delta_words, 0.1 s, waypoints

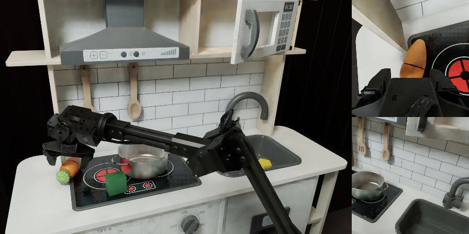R -221 337 556, -27 83 49, 96 20 18, 51. Camera 391, 1 38 92, 100 -3 0

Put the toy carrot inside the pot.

R left 2 down 10 away 8 tipaway 0
